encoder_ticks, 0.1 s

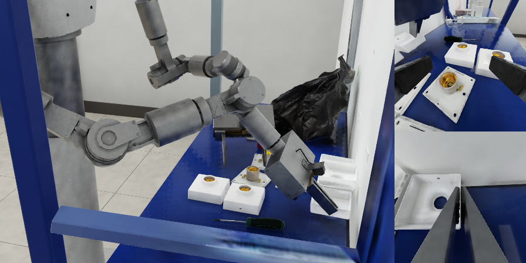R joints 150 -102 -135 -48 0 69 49, 702 -74 48, 71 -6 -70, -8 -100 0, 1. L joints -102 -78 131 -101 -57 50 45, 489 61 67, 21 -87 -45, -97 -22 -1, 94. Camera 635 -953 604, -24 88 -41, 97 26 0
3754,892,516,1502,2045,2832,2606,1,889,1165,3544,903,1397,2613,2565,94

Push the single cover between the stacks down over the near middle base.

3757,910,533,1431,2056,2896,2584,0,889,1165,3544,903,1397,2613,2565,94
